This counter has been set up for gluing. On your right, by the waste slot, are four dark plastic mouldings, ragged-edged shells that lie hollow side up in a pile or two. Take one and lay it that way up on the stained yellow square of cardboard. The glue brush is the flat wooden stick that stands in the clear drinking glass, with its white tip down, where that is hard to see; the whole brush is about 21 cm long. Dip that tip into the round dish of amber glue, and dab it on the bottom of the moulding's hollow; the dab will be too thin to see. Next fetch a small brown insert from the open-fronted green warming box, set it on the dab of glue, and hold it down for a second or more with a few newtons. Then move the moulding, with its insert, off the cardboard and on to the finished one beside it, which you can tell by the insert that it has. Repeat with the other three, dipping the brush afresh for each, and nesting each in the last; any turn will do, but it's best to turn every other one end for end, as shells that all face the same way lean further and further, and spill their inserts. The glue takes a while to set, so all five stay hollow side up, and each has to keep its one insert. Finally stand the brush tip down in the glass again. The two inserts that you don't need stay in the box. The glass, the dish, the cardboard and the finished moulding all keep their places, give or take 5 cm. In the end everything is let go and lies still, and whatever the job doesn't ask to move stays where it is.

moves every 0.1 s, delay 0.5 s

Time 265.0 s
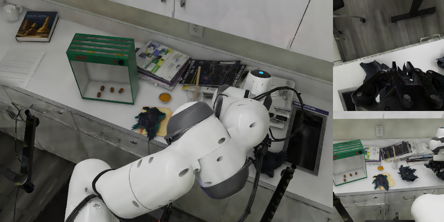C553 R580767404497597474425515565028e523643335

R512532495498503502490
R504531499498502502490
R501521499
R502512498
R502506496
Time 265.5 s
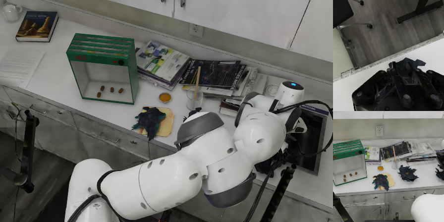C553 R602769390495595470435520574028e528652334

R502503495
R501503494
R500504494
R500504495
R500503497
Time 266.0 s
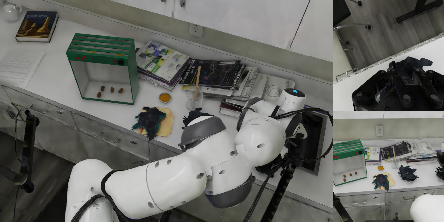C553 R603777390493595470436519575028e530659336

R500502498
hold
hold
hold
hold
